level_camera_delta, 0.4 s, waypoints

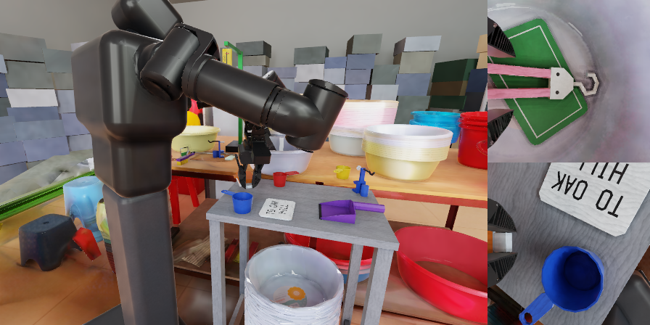R 19 302 783, -5 97 26, -98 0 -18, 24. L 138 286 1140, 44 89 13, 26 1 -96, 60. Camera 360, 0 28 96, 100 0 0

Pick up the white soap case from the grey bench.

R493446460526486503476 L503481517522516481501
